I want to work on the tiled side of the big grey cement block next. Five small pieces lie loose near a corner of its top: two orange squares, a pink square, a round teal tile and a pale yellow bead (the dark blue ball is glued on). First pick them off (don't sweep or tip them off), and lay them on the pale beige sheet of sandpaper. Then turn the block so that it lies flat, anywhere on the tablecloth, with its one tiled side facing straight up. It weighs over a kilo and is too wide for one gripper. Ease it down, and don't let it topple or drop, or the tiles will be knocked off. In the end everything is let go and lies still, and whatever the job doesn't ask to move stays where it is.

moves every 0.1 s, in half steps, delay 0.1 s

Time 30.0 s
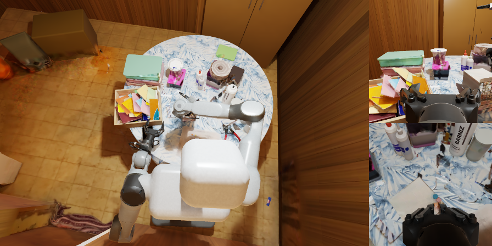C570 R521794379527590533581497441014e586702335 L462785362519525595598502479090e432765202

R499502498501500502494
R499502498500500500495
R499502498500500500495
R500500500500500500495
R496492497500500500504
R494484497
R495474498
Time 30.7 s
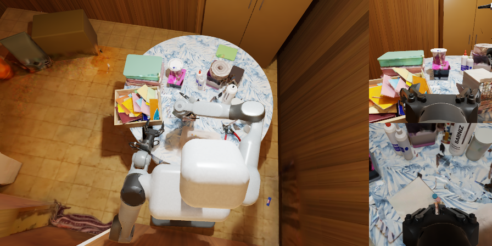C570 R521795379527590533581498441009e586702335 L462785362519525595598502479090e432765202

R496466500
R505476479
R512486462
R517494459
R514494479
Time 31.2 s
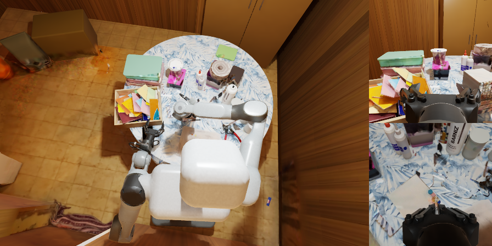C570 R522790373526591533581498441009e588700334 L462785362519525595598502479090e432765202

R511494483
R511494483
R512496480
R510496485
R509496486
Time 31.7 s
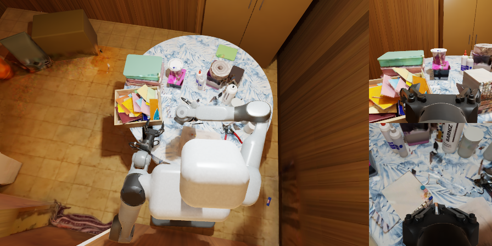C570 R524790368526591533581498441009e591698333 L462785362519525595598502479090e432765202

R508496489
R508496489
R507496492
R507496492
R507496492
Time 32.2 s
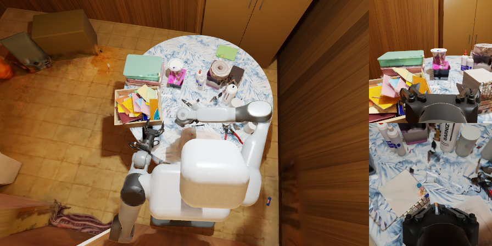C570 R525790365526591533581498441009e592697333 L462785362519525595598502479090e432765202

R505496497
R504496500
R503498501
R503498501
R503498501
R503498501
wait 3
R509516500500496500500e508510498
R525562491503482496500e525538491
R540620469503466494500e544572481
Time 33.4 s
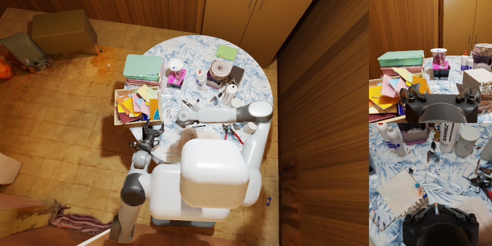C570 R526791365526590536583499444009e594699332 L462785362519525595598502479090e432765202

R546660424497456495500e557594470
R537662387492452498500e563596460
R522634375489458501500e554582458
R512590399488472504500e538554469
R506540447492488502500e518524483
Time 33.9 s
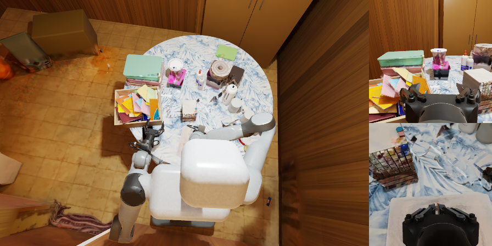C570 R533821349513589543597497475009e604716326 L462785362519525595598502479090e432765202

R504510486
hold
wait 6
R498514501
R500526500
R500528500
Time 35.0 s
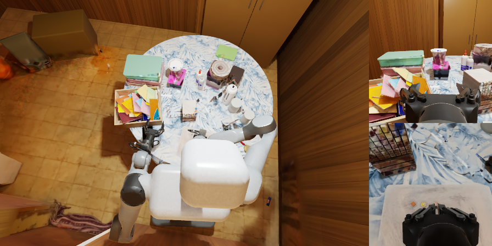C570 R534827343510591541598498481009e607719323 L462785362519525595598502479090e432765202

R501522497
R500512500500500500514
R500506500500500500511
R498502501500500500508
hold
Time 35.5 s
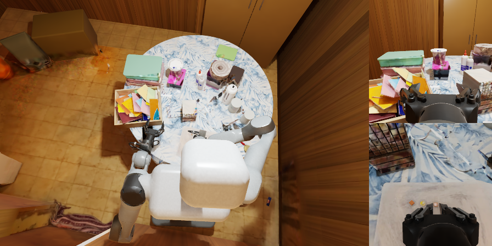C570 R534830343510591541598498480018e606721323 L462785362519525595598502479090e432765202

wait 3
R500488500
R502476499
R501468502
R500466504
R500476504e499478507
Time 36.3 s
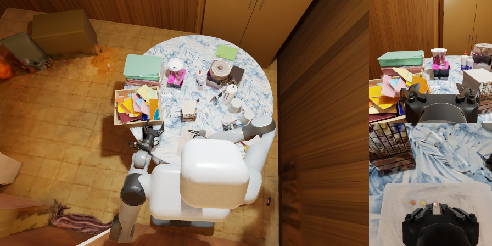C570 R534828342510591540598498481019e607720323 L462785362519525595598502479090e432765202

R500488504e497484506
R500494504
hold
hold
R499494503e498496501
R497486515499498498500e503494501
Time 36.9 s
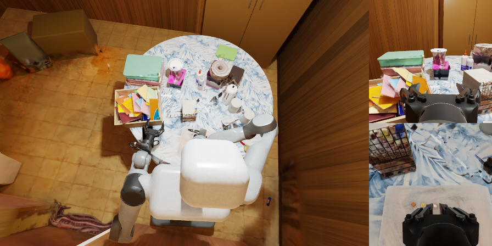C570 R534825343510591541598498480019e607717324 L462785362519525595598502479090e432765202

R496474531495494496500e506488499
R494458548494494497500e511480499
R493444563492492498500e516474496
R492430570490490498500e518472495
R492418574492490502500e519470492
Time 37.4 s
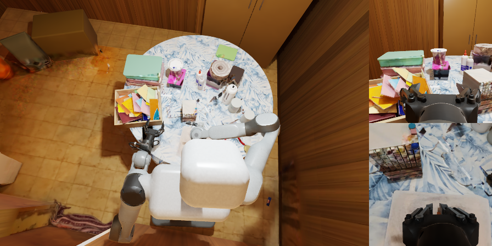C570 R532818349510593535599493488019e608714324 L462785362519525595598502479090e432765202

R489410574493490504500e520470491
R490406566493488504500e519472492
R491408559494486506500e516476492
R492418549497488506500e516478492
R497434540498492505500e512482493
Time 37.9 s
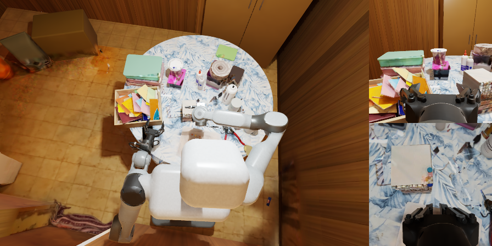C570 R528796364503596526600496504019e612707323 L462785362519525595598502479090e432765202

R500458525e509490495
R503482514e505496497
R503494505
R505498504
R505498504
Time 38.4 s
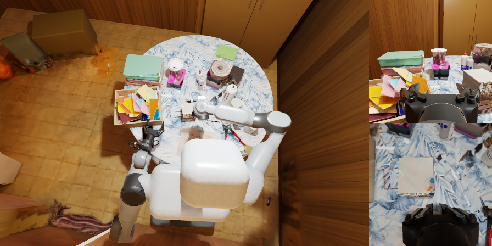C570 R528789368501597526600497507019e613705322 L462785362519525595598502479090e432765202

R505498504
R505498504
R502498504
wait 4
R493502529
R486506559
R486506546
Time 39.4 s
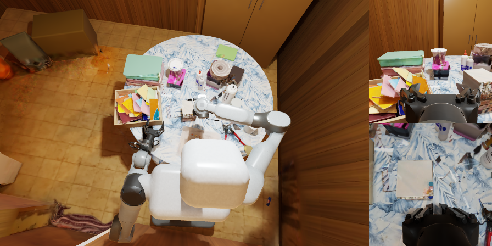C570 R528789370501597526600497507019e612705323 L462785362519525595598502479090e432765202

R486508533
R486510533e480488513
R490516524e483488511
R496518509
R496518500
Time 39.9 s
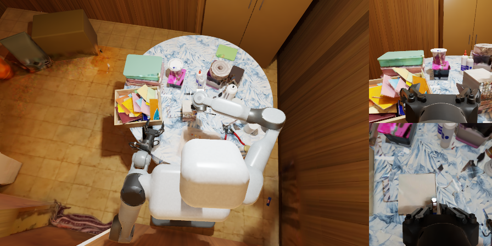C570 R526791380501597526600497506019e607704326 L462785362519525595598502479090e432765202

R497516499
R497514495
R497512495
R495510496
R495510496
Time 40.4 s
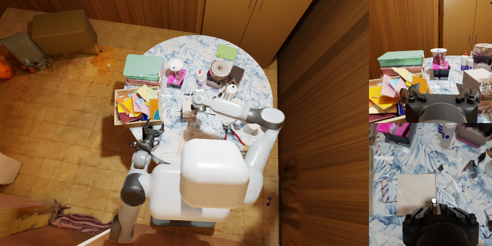C570 R526793381501596526600497506019e606705326 L462785362519525595598502479090e432765202

R497508495498498501494
R497508495498498501494
R498506496500500500491
R501506497500500500492
R500504496500498500494
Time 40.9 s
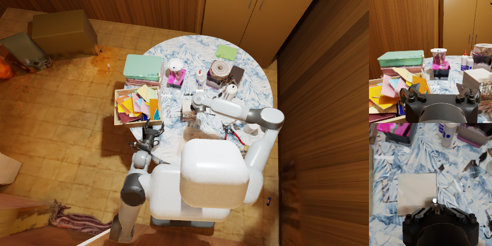C570 R526794381501597526600498506010e606705326 L462785362519525595598502479090e432765202

R498504496500500500495
R499504498498500501495
R501504497498500501495
R501494493500500500504
R500486491
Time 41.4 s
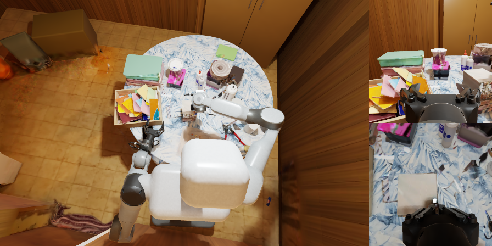C570 R525794381500596526600498507009e606705326 L462785362519525595598502479090e432765202

R500476496
R500466504
R508450489
R515438472e528456485
R519432463e534452479
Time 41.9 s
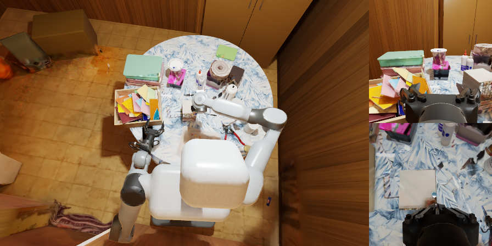C570 R526788376500597525600498507009e608702325 L462785362519525595598502479090e432765202

R524432465
R515458481
R504478500
R501490506
R501490506
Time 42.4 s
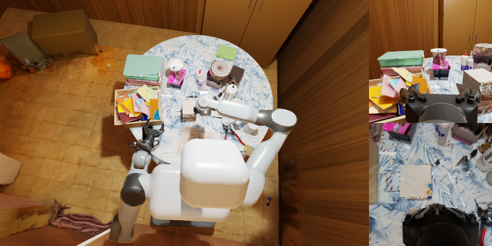C570 R529780370500597525600498507009e613696322 L462785362519525595598502479090e432765202

R500492504
R499496503
hold
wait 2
R505514497e502502499
R518556486501498497500e509512495
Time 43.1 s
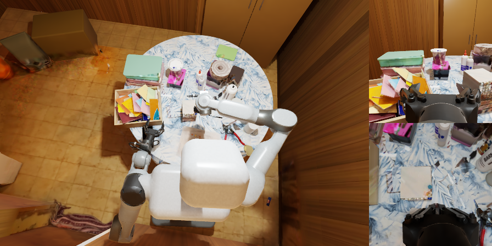C570 R529779370500596526600498507009e614696321 L462785362519525595598502479090e432765202

R535608468502496495500e515522490
R546650437499492494500e521532484
R551668409497486495500e525536480
R548662386495482498500e526536477
R540642375491482500500e525534478
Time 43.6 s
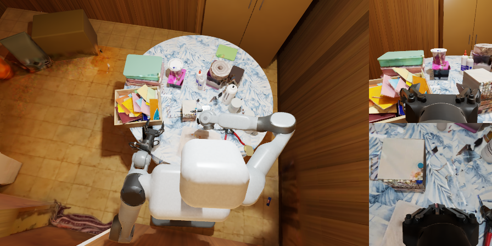C570 R536803363501595530599495513009e617700319 L462785362519525595598502479090e432765202

R529610385490484503504e519528481
R518568418493488504504e513518486
R511532458496496500500e506508494
R504510486497500499504
R500504496
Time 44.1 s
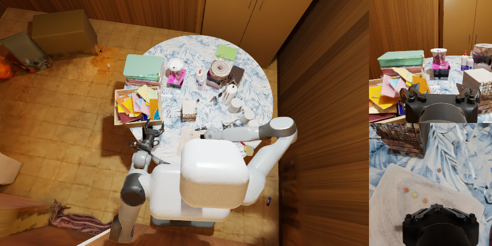C570 R542825342496596526597498524000e621705315 L462785362519525595598502479090e432765202

R500504496
R498504496
R498504496
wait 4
R500500530500490500520
R499498557500480500520
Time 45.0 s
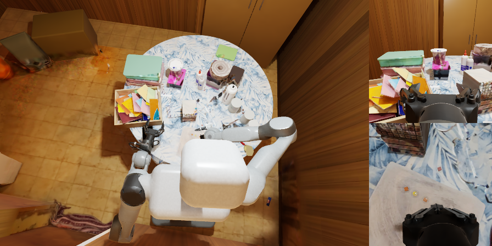C570 R542826342495597525597498526002e621705316 L462785362519525595598502479090e432765202

R504494575504480500516
R503494553504488500505
R503496539502490499500
R499496537500488500500
R501496540502490499500
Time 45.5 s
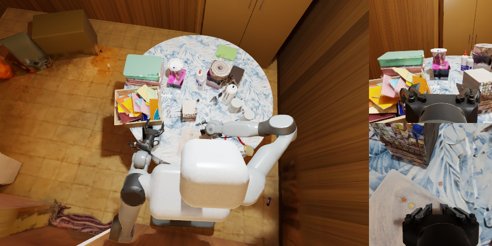C570 R541826352492597524592499538021e620703317 L462785362519525595598502479090e432765202

R500496534502492499500
R500496525502492499500
R501496522
R500496518500496500500e488480511
R500496516e486478512
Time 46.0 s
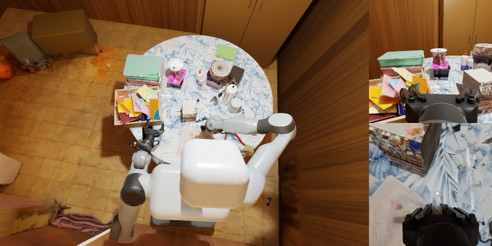C570 R541826359490597523589498545021e618701318 L462785362519525595598502479090e432765202

R503496519502496499500
R500496516502494499500
R501498515
R499496512
R501496506e492484506
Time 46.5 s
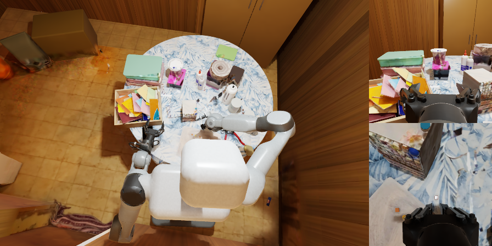C570 R541826362490597523588498548021e616699320 L462785362519525595598502479090e432765202

R499498503e492484506
R500496504
R499496503
R501496502
R501498502
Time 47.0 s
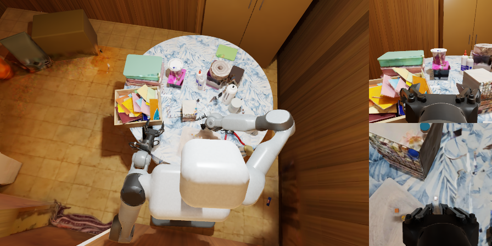C570 R541826363490597523588498548021e615697321 L462785362519525595598502479090e432765202

hold
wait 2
R496506509500492500500
R493510517500486500500
R494514519500488500500
R496516514500492500500
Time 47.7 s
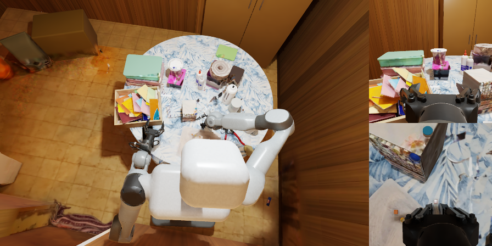C570 R540826365488597523585498553021e614697322 L462785362519525595598502479090e432765202

R498518505e474488516
R499518498e474486516
R500514500
R501512502
R501512502
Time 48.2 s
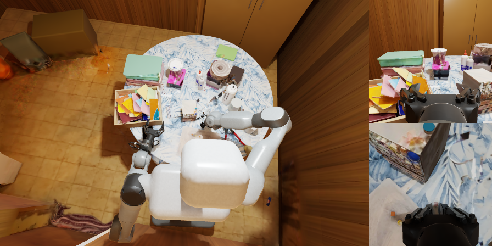C570 R540830366487597523583498555021e610695324 L462785362519525595598502479090e432765202

R501512497
R499510498e484492508
R499508498e484490508
R500502500501498497494
R500502500500498500494
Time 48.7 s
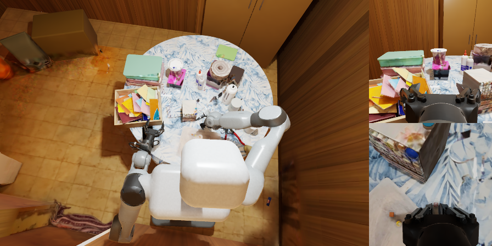C570 R540831366487597523583498556020e608695325 L462785362519525595598502479090e432765202

R502502499500500500490
R503502501500500500491
R502502499500500500493
R500500500500500500495
R500500500500500500495
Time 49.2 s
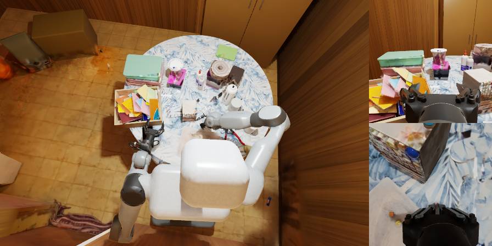C570 R540832366487597523583498556009e608695325 L462785362519525595598502479090e432765202

R500500500500500500495
R500488500500500500504
R500474500
R498460501
R496452502
R497468504e498470496
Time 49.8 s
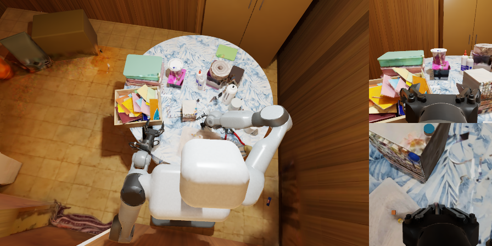C570 R540827366487597522583498556009e609692324 L462785362519525595598502479090e432765202

R497486504e494482501
hold
R496498497
R496498497
R496498497
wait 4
R501506472500502500500e507502496
R507514406502508499500e522508486
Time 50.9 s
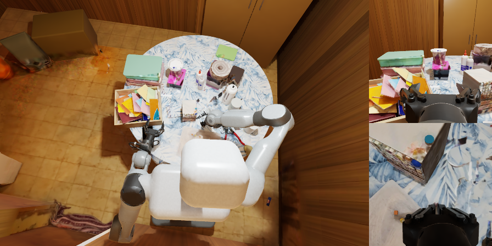C570 R540824366487596523583498556009e609689324 L462785362519525595598502479090e432765202

R515516345498514501500e536512479
R514512348494512501500e533512478
R511506419495506498500e518508488
R504502478
hold
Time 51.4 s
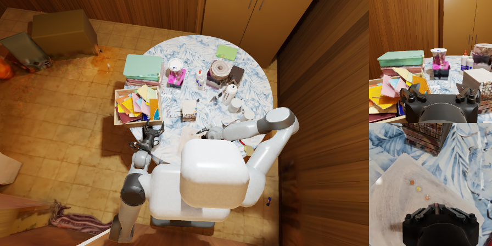C570 R542826342489597524587498549009e614690321 L462785362519525595598502479090e432765202

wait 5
R500514500
R500526500
R500526500
R499520498
R499512498500500500514
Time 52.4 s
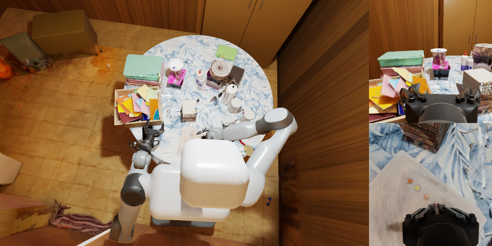C570 R542829342490597524587497548009e614693322 L462785362519525595598502479090e432765202

R499506498500500500512
R498502501500500500508
hold
hold
hold
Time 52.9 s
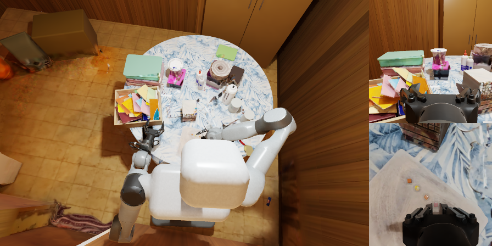C570 R542830342490597524588497548020e613694322 L462785362519525595598502479090e432765202

hold
R500488500
R502476499
R500468500
R499466503
R499478503
R498488505
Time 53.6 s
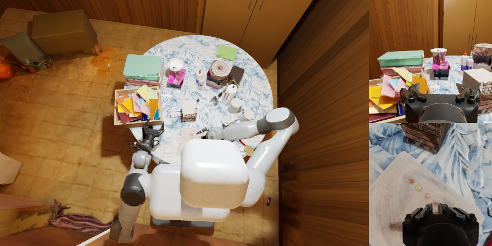C570 R542826341490597523588498548020e614691321 L462785362519525595598502479090e432765202

R501496502
R501496502
R499496503
R499496503
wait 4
R500488518e498490501
R494454562501504497500e486462503
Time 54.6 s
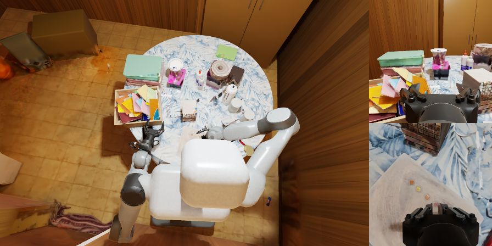C570 R542825342490597524588498548020e615690320 L462785362519525595598502479090e432765202

R482406616504510495500e470430507
R460360646506510499500e455406506
R441334640505508502500e452398499
R435340612506506503500e456410494
R450386572507502505500e469438494
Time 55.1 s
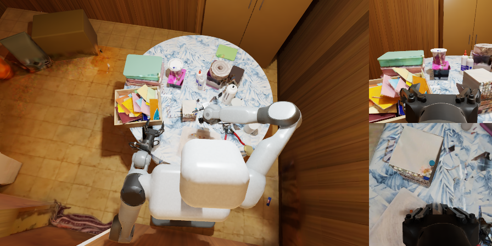C570 R535798365493597522591497541020e608673321 L462785362519525595598502479090e432765202

R477450533e486472496
R494488510
hold
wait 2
R487508527
R476516553
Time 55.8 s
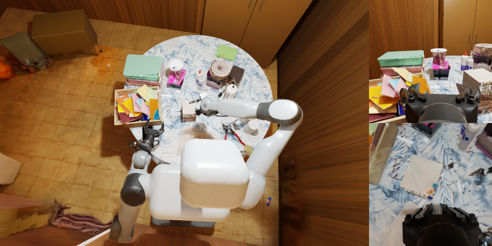C570 R531787372491596525591498541020e604666320 L462785362519525595598502479090e432765202

R481516544
R484516534
R483518532
R488520524
R493522508e477504512
